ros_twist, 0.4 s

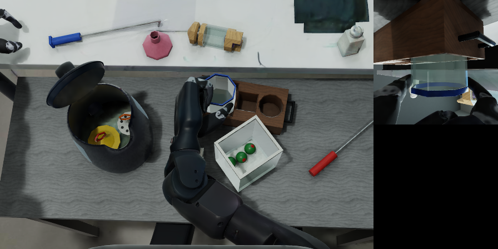R 496 19 -14, 57 -71 -42, 79 62 2, 65, tips -1 88 171, -5 170 181, -10 98 117, -31 99 119, -48 100 120. L 598 433 41, 9 -42 -90, 98 22 0, 36, tips -8 108 159, -6 169 167, 8 110 110, 33 113 109, 41 115 111. Camera 148 -3 849, 31 9 -95, 5 -100 -8

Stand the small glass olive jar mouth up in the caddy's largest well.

right_twist: {linear: {x: 0.000, y: 0.002, z: -0.010}, angular: {x: 0.00, y: 0.00, z: 0.00}}
right_gripper: {position: 0.020}
right_thumb: {thumb_x: 0.000, thumb_y: 0.000, thumb_z: 0.000}
right_index: {index_x: 0.000, index_y: 0.000, index_z: 0.000}
right_middle: {middle_x: 0.000, middle_y: 0.000, middle_z: 0.000}
right_ring: {ring_x: 0.000, ring_y: 0.000, ring_z: 0.000}
right_little: {little_x: 0.000, little_y: 0.000, little_z: 0.000}
left_twist: {linear: {x: 0.000, y: 0.000, z: 0.000}, angular: {x: 0.00, y: 0.00, z: 0.00}}
left_gripper: {position: 0.041}
left_thumb: {thumb_x: 0.000, thumb_y: 0.000, thumb_z: 0.000}
left_index: {index_x: 0.000, index_y: 0.000, index_z: 0.000}
left_middle: {middle_x: 0.000, middle_y: 0.000, middle_z: 0.000}
left_ring: {ring_x: 0.000, ring_y: 0.000, ring_z: 0.000}
left_little: {little_x: 0.000, little_y: 0.000, little_z: 0.000}
